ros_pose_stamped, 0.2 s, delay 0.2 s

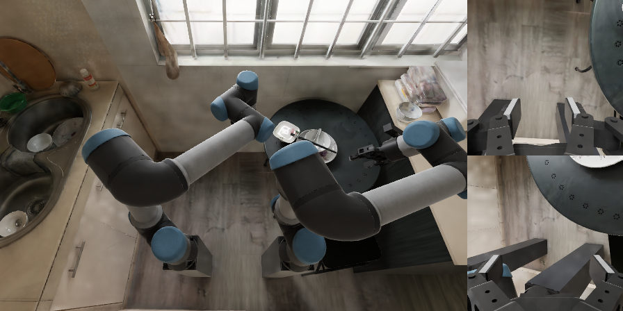R 292 -462 1052, 9 53 -85, -3 -85 -53, 85. L 483 -31 994, -1 -2 -100, 9 -100 2, 43. Camera -132 14 1828, 50 1 -87, 1 -100 0
right_pose: {position: {x: 0.2923, y: -0.4615, z: 1.0521}, orientation: {x: -0.960, y: 0.024, z: -0.039, w: 0.275}}
right_gripper: {position: 0.0850}
left_pose: {position: {x: 0.4834, y: -0.0313, z: 0.9937}, orientation: {x: 0.999, y: 0.046, z: -0.003, w: 0.009}}
left_gripper: {position: 0.0433}

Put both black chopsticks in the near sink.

right_pose: {position: {x: 0.2159, y: -0.5748, z: 1.0672}, orientation: {x: -0.910, y: -0.100, z: -0.271, w: 0.297}}
left_pose: {position: {x: 0.5404, y: -0.1878, z: 0.9537}, orientation: {x: 0.967, y: 0.254, z: -0.003, w: 0.004}}
left_gripper: {position: 0.0325}
